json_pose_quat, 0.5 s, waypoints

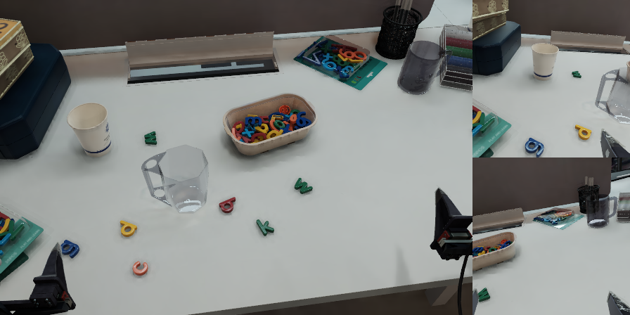R 242 -304 164, 100 0 -7, -1 -98 -19, 88. L 242 282 150, 98 -12 -13, -11 -99 9, 88. Camera -52 50 622, 66 -9 -74, -13 -99 0
{"right": {"position": [0.242, -0.304, 0.164], "rotation": [0.064, -0.729, 0.069, -0.678], "gripper": 0.088}, "left": {"position": [0.242, 0.282, 0.150], "rotation": [0.070, 0.751, -0.011, 0.656], "gripper": 0.088}}

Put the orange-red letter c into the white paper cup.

{"left": {"position": [0.246, 0.230, 0.137], "rotation": [0.054, 0.865, -0.059, 0.495], "gripper": 0.042}}
